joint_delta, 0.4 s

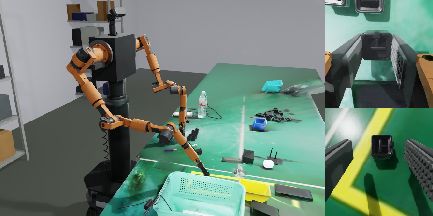R joints 135 -78 -91 -44 32 63 -44, 684 -309 51, 50 28 -82, 50 -87 1, 55. L joints -114 -99 148 -77 -16 97 -61, 447 98 40, 1 -1 -100, 4 -100 1, 28. Camera 935 -1682 909, -32 88 -34, 94 34 0

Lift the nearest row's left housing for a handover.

R500500500500500500500501 L465487482484377437631490
